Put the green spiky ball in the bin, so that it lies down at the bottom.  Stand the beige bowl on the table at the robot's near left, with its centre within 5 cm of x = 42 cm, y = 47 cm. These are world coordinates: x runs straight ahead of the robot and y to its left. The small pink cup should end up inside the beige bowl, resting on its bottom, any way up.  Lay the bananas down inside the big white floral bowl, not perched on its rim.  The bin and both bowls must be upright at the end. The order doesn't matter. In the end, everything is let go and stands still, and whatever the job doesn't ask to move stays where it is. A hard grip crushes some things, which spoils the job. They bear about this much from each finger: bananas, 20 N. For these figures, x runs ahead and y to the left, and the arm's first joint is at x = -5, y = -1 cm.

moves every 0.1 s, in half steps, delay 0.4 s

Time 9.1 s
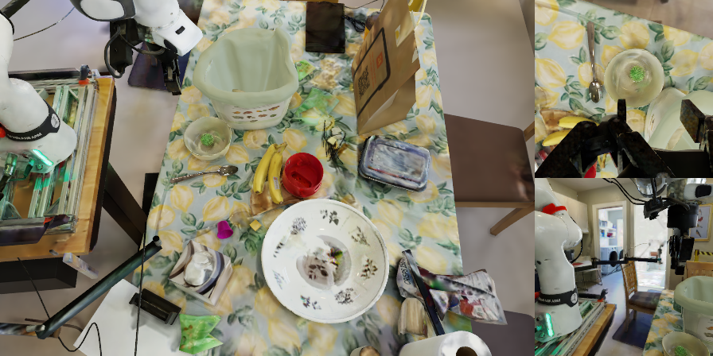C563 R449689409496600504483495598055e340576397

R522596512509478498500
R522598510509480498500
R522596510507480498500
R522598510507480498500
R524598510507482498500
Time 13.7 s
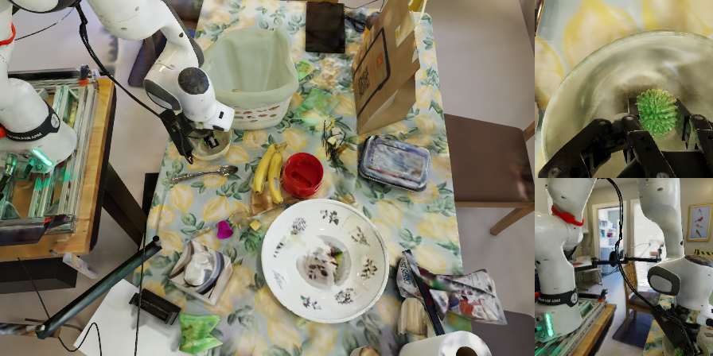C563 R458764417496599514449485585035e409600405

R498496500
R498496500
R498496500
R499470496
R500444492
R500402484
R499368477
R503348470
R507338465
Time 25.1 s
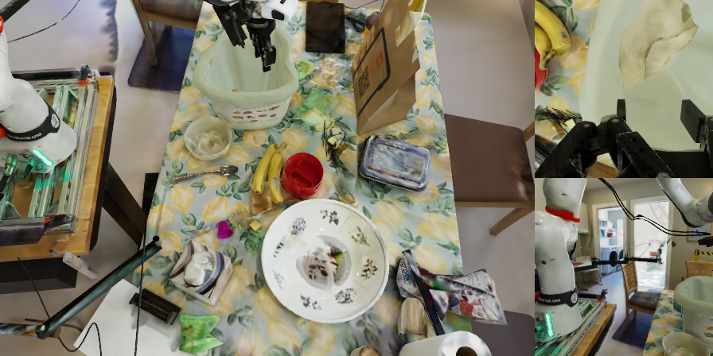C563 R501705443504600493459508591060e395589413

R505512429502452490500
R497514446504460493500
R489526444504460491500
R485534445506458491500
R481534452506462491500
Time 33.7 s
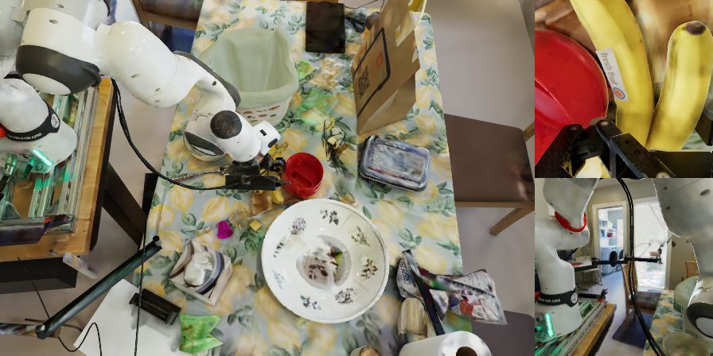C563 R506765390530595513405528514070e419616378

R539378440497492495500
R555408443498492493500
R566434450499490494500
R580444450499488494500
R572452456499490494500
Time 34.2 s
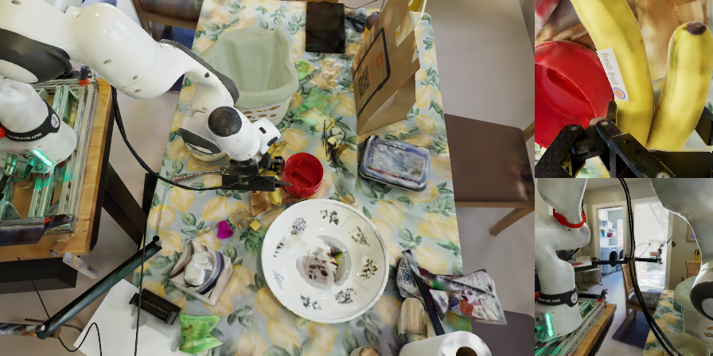C563 R505751383526595514404524514070e412607376

R580456450498488491500
R586460443498488491500
R594458434498486491500
R582462444500488492500
R581464437500488492500
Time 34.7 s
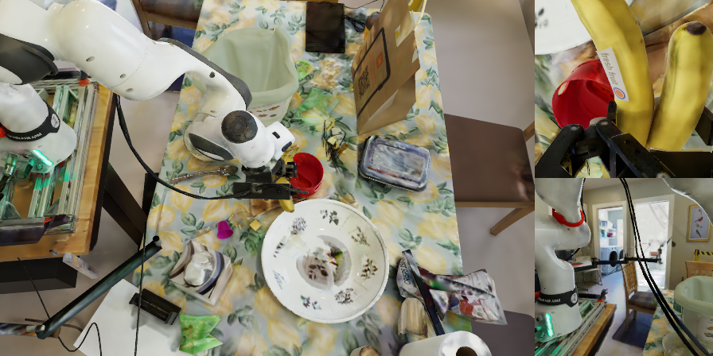C563 R512743374525596515404523512070e410606374

R583468432499486494500
R589470423498486493500
R577470436498488491500
R574478432498490491500
R570486424500490492500
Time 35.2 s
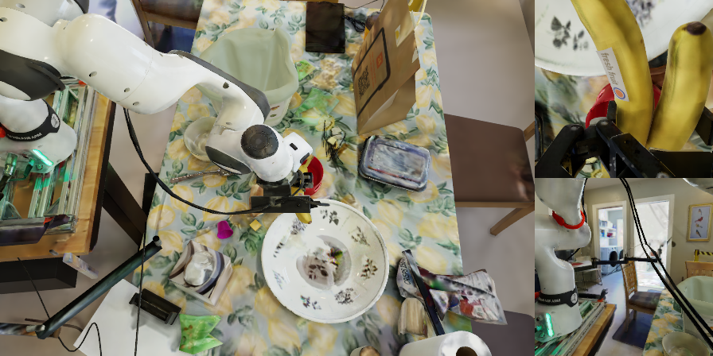C563 R522741365524596516403523508070e412611370

R573488413500490492500
R565484429500490490500
R560492424498490489500
R554498421498490489500
R553500418498490491500
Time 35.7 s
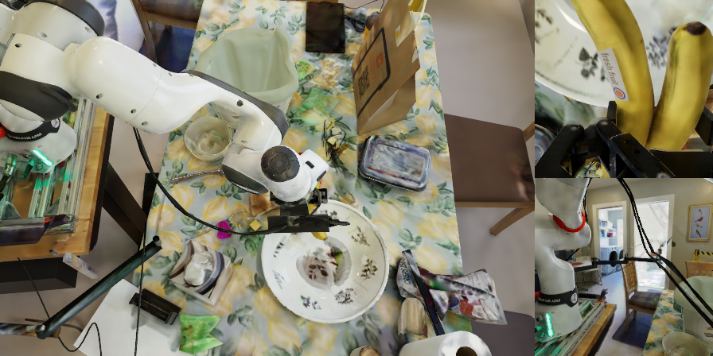C563 R530742353523596517403523504070e416620366

R549494427500492492500
R545494435500492490500
R543492443498492489500
R539488450498492489500
R536486455498492489500
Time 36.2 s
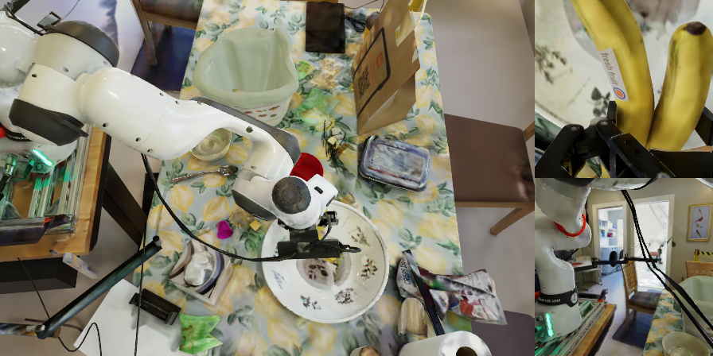C563 R534747340522596518403522502070e418631361

R532480461498492491500
R531476464498492491500
R531474466498494491500
R528474468498494489500
R528474468498494489500
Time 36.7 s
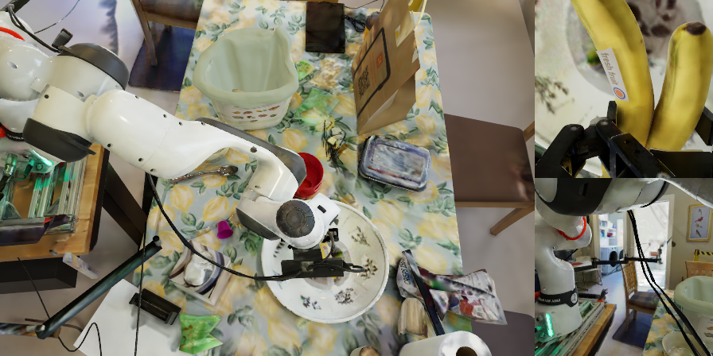C563 R536752332523596518403523500070e420640358

R526474469500494492500
R525470475500494492500
R526466479498494491500
R527464484498494491500
R526462486498494491500
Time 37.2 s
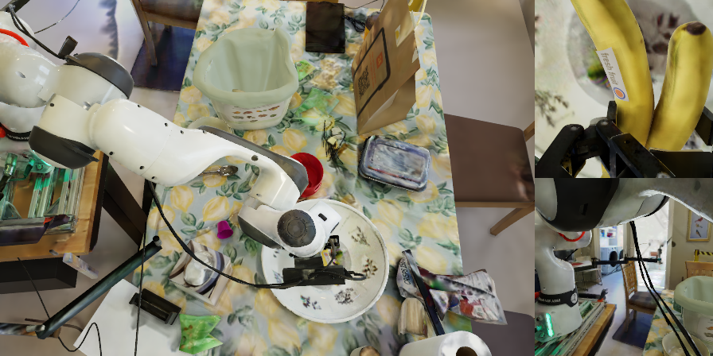C563 R536754329523596518403523500070e420644358

R526462488498494491500
R526462488498494491500
R521466491500494492500
R515476497501496494500
R507486504
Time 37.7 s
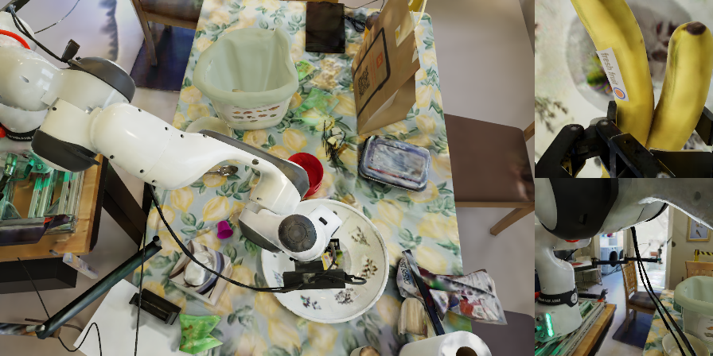C563 R537755327523596518403523499070e420646357

R502496507
R499500506
R497500503
hold
hold
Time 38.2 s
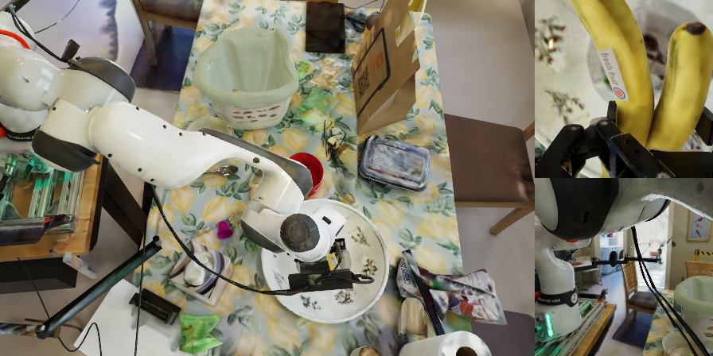C563 R540750325525595517404526496070e420646357

hold
R498502501
R497502503
hold
hold
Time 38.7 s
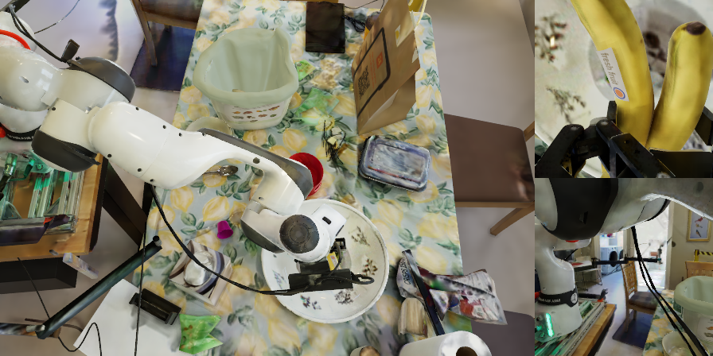C563 R540750326526595518404527497070e420646357

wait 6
R500514498
R500528498
R500546498
R503562497
R506568493
R511568490
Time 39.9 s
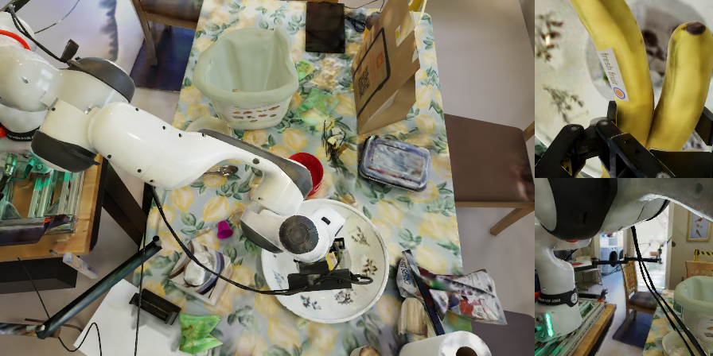C563 R539751326525595519404526497070e420647357

R515550489
R519530488
R521516491495502497518
R520506493495502497518
R518506494497500497515
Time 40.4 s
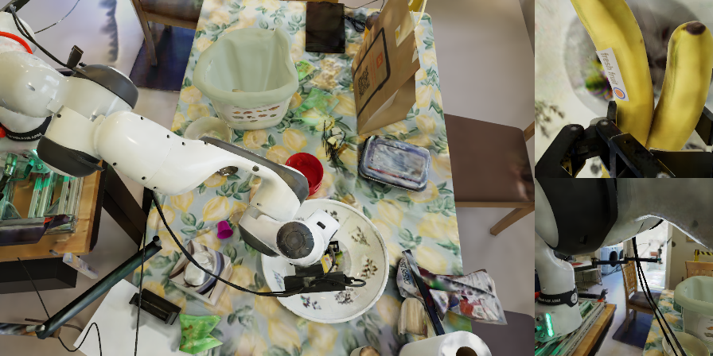C563 R537760327524595520403525497070e421651357

R513512497496500499506
R509516496
R507516498
R505512497
R503506497
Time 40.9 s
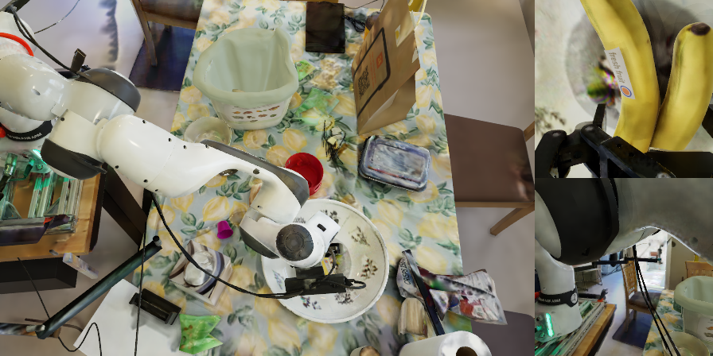C563 R539761326526595520404527497088e421654357

R499500494
R497496495
R495496495
R487474493
R480450489
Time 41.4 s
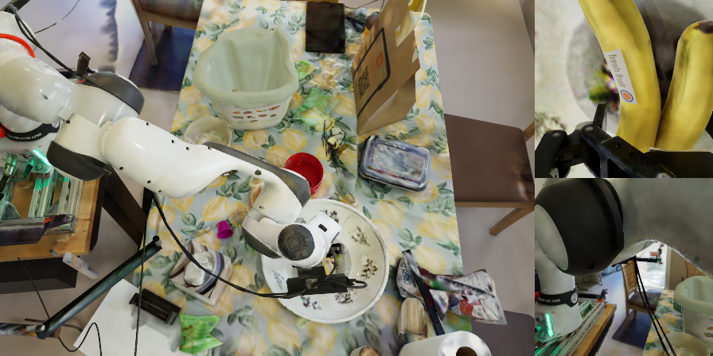C563 R540763326526595519404527497088e421657358

R467410484
R454376478
R420364491503500505467
R389368508504498507467
R368410536501494513471
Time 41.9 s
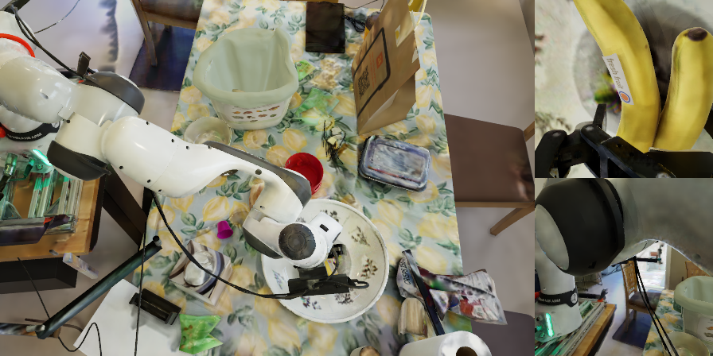C563 R541761325527595517404528496088e421655358

R357448556496488516481
R356478568492484517490
R357494570490484516500
R357498564488484516500
R357496556488486514500
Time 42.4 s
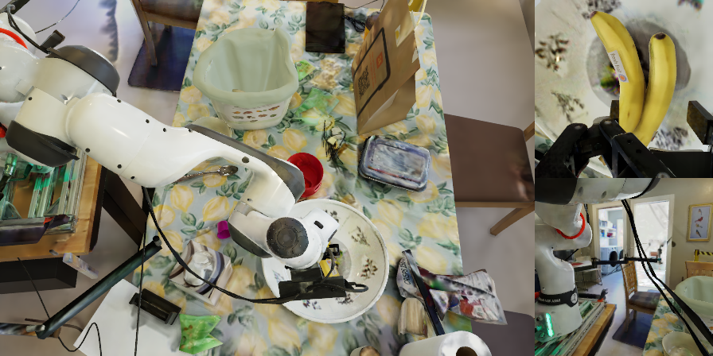C563 R533740319526595516404526496061e416635355

R385490542491490510500
R387488540492490508500
R385488542490488508500
R378492546489488510500
R398490539492490508500
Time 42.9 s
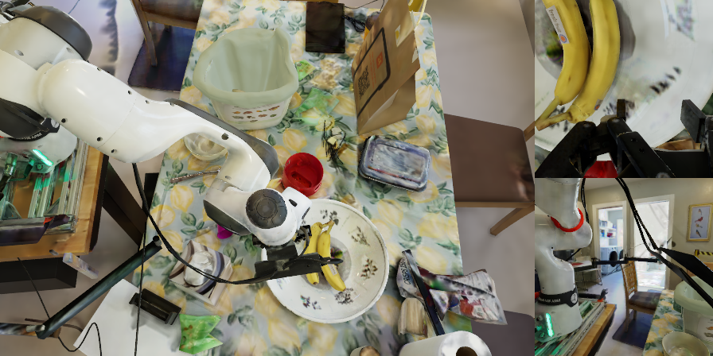C563 R515741328515598513402517487056e410618358

R395490540490490508500
R393488542490490508500
R388490545487490509500
R402490540490492508500
R410488538490494506500
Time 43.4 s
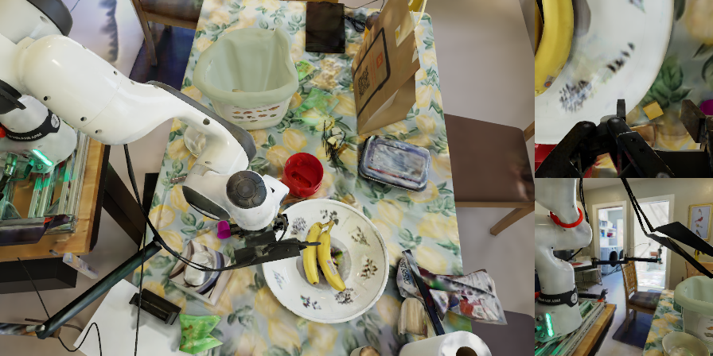C563 R501741334509599509402510481056e405608361

R420488534493494504500
R425490531493496504500
R431490529493496502500
R438490526493498502500
R445490524495498503500
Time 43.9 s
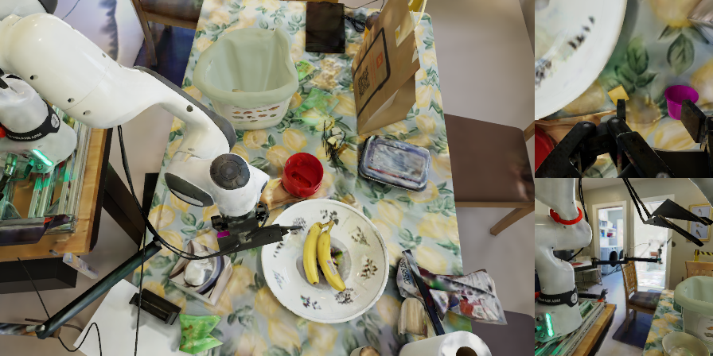C563 R488741338503600505403504475056e401601366

R449490523
R454490522496498501500
R454492522
R454492522494498501500
R460492519
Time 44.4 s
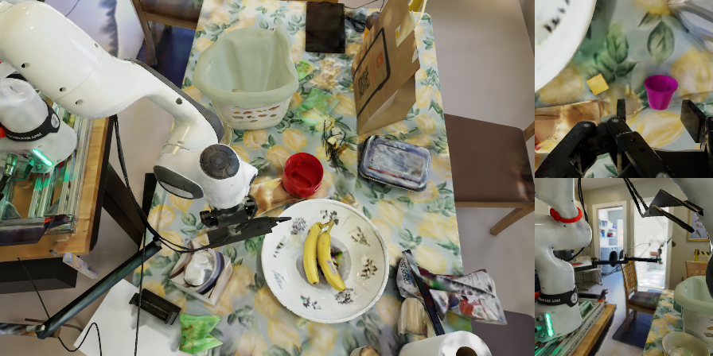C563 R481741341500600502404501472056e399598368

R465490518
R471490516
R472490514
R474492514
R474492514
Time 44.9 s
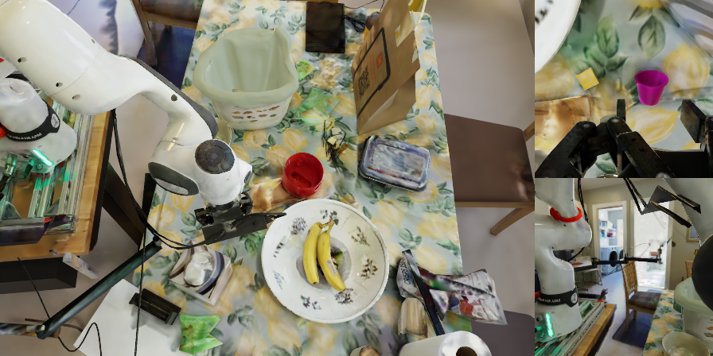C563 R478742342499600501404499471056e397596369

R474494514
R476496513
R484500508
R491502504
R498504501
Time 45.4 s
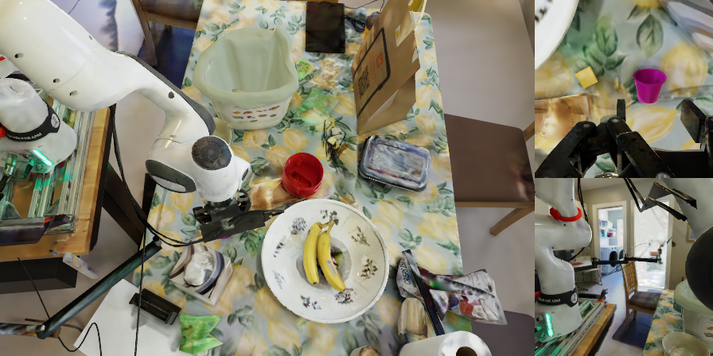C563 R477741343500600500404500471056e397595370

R502504499
R504504499
R505504497
R506502499
R506502499
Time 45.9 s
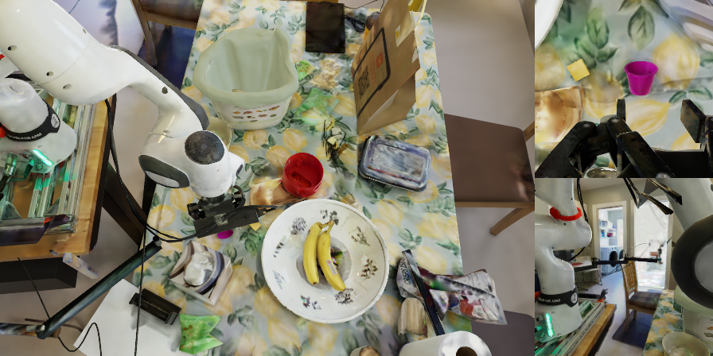C563 R474740344500600499404499471056e395593372

R506502499
R504504499
R505502497
R505502497
R505502497
R505504497
R504504499
R502504499
R502504500
R502504500
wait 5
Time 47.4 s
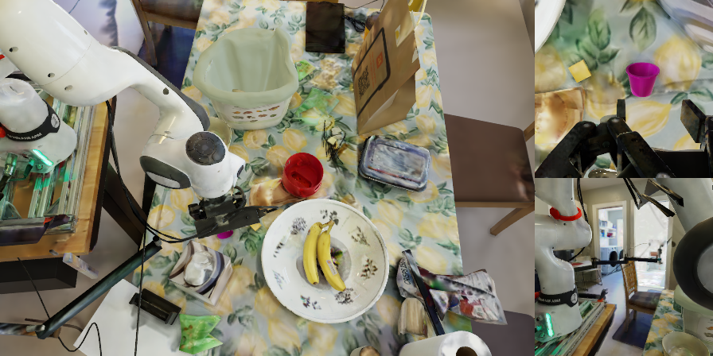C563 R474740344500600499404500471056e395594371

R498518501
R498540501
R498568501
R500590500
R502576499
R506578499
R509578496
R509576496
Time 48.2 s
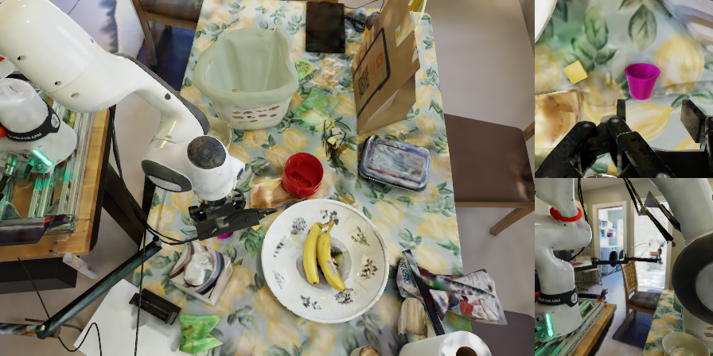C563 R473745344499600499405499470056e398596370

R509576496
R509554498
R509532496
R509512496
R507500496
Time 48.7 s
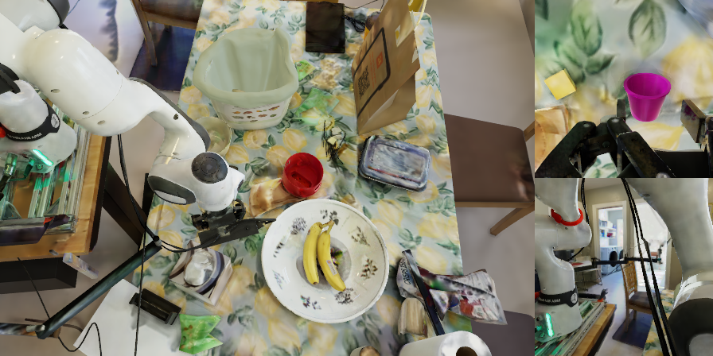C563 R473760344499600500405499470056e405605366

R505496497499502498460
R502496499499502498460
R500498498500502500460
R498498500500500500460
R498498500500500500460
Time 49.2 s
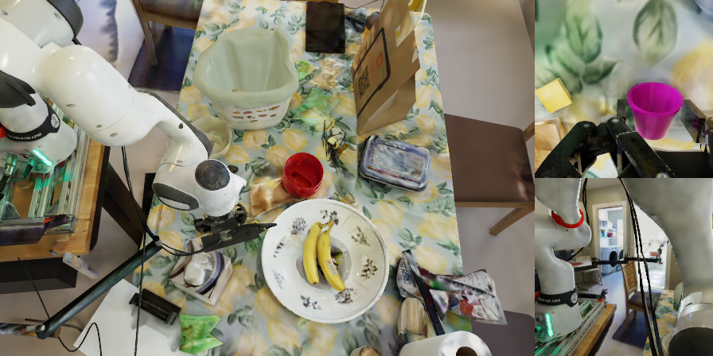C563 R474766344499600500404499470054e408609364

R498498500500500500460
hold
hold
hold
hold
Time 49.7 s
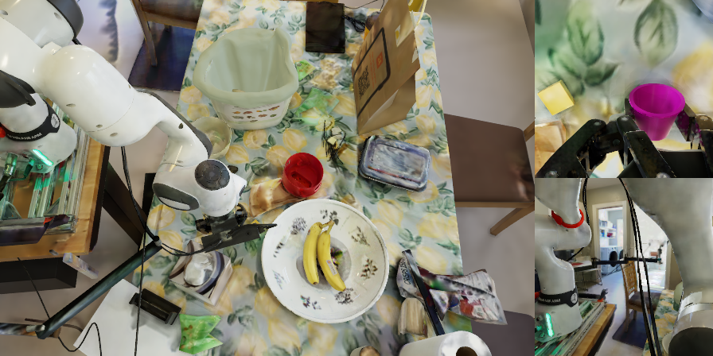C563 R474766344500600500404499471042e407609365

R500476502
R500452502
R493418521
R484390541
R472400573505506503490
R461420593511510505490
R456446596514514503490
R454464598514514503490
R454474598514514503490
R458476597514512503490
